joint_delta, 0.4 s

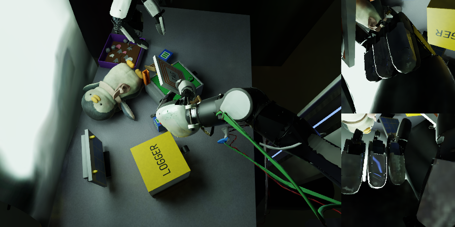R joints 4 -86 120 -136 58 98, 519 -90 227, -60 73 -34, -79 -46 41, 41, tips 41 105 70, 45 39 75, 24 75 5, 38 73 -10, 51 70 -25. L joints 15 -56 53 39 45 -73, 452 54 190, 39 -92 -7, 64 32 -70, 8, tips 35 -86 72, 37 -51 74, 22 -73 12, 37 -72 -1, 51 -71 -14. Camera 461 380 678, 1 -46 -89, -100 -2 0

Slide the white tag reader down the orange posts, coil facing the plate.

R526459498409515605497t500500500i500500500l500500500 L498454473624544424492
